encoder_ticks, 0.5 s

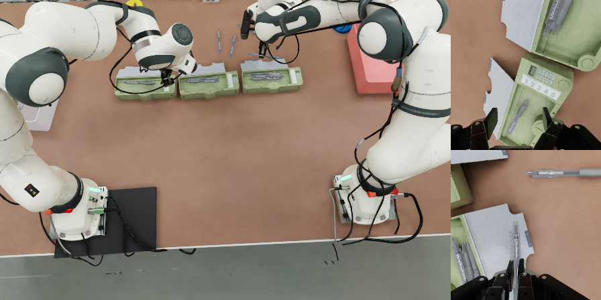R joints 15 36 15 -102 -11 135 -41, 572 -200 73, -1 1 -100, 97 -22 -1, 10. L joints -45 21 2 -121 36 132 -2, 469 226 104, 24 38 -89, -88 -30 -36, 64. Camera -247 -3 1105, 35 -2 -94, -5 -100 0
2220,2456,2217,892,1926,3584,1577,10,1536,2289,2072,668,2454,3545,2030,64

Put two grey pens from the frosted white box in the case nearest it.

2204,2341,2261,728,1918,3634,1512,0,1579,2184,2116,528,2478,3624,1987,65
